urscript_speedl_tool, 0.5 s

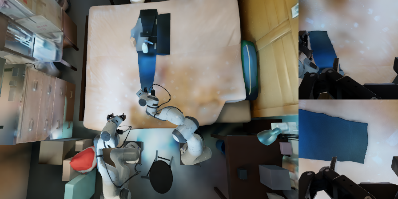R -164 1601 323, 1 91 41, -1 41 -91, 88. L -381 1316 89, -1 86 50, -100 -4 4, 88. Camera 1721, -8 98 16, 100 8 0

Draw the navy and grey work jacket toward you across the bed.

speedl(in_tool([-0.007, -0.005, 0.057, -0.20, -0.01, 0.01]), a=5) # right
rq_move(0) # right
speedl(in_tool([0.000, 0.000, 0.000, 0.00, 0.00, 0.00]), a=5) # left
rq_move(0) # left
